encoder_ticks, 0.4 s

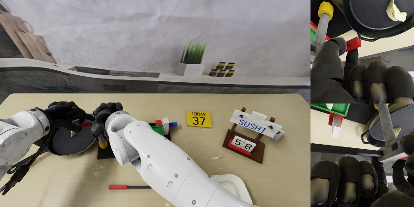R joints -57 -93 37 -68 -60 17 15, 514 191 135, -9 57 -82, -99 -11 3, 40, tips -46 -136 188, -29 -186 189, -26 -129 97, -21 -133 86, 2 -125 79. L joints 80 -47 -73 -98 51 -2 -29, 518 250 141, 7 -42 -91, 99 16 0, 8, tips -26 139 198, -10 151 188, -20 121 110, -9 124 99, -1 121 84. Camera 163 -12 615, 70 1 -72, 0 -100 -1
1405,992,2470,1270,1362,2241,2220,40,-46,-136,188,-29,-186,189,-26,-129,97,-21,-133,86,2,-125,79,2959,1510,1214,929,2630,2020,1718,8,-26,139,198,-10,151,188,-20,121,110,-9,124,99,-1,121,84

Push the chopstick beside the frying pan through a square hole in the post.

1404,992,2468,1271,1362,2242,2223,0,-47,-136,188,-29,-186,189,-26,-129,97,-21,-133,86,2,-125,79,2959,1504,1218,926,2633,2027,1721,22,-30,136,199,-12,156,191,-20,121,110,-9,124,99,0,121,84
